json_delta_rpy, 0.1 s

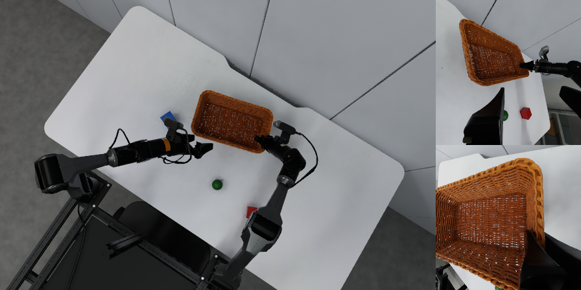R 510 -166 109, 23 52 -82, 22 -85 -48, 11. L 351 18 249, 63 -52 -58, 0 -74 67, 99. Camera 211 -145 1432, 14 9 -99, 54 -84 0

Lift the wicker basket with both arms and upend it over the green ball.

{"right": {"position": {"x": -10.0, "y": 4.1, "z": 2.3}, "rotation": {"roll": 3.1, "pitch": 2.1, "yaw": -1.9}, "grip": 0.00}, "left": {"position": {"x": -5.8, "y": -3.5, "z": 8.5}, "rotation": {"roll": -2.1, "pitch": -2.4, "yaw": -0.3}, "grip": 1.00}}
